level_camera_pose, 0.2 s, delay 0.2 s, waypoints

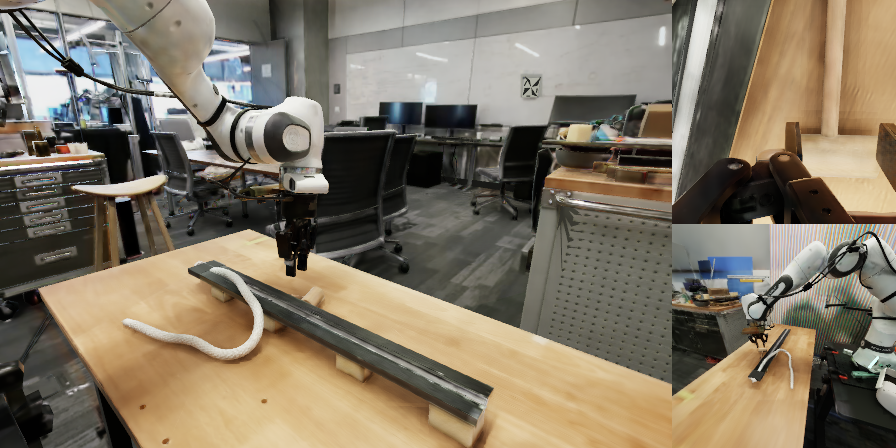R -85 328 707, -6 99 -13, 39 15 91, 41. Camera 410, 0 31 95, 100 0 0
R479582427494599487539515591041

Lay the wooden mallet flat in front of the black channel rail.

R478593426496599490539511591032
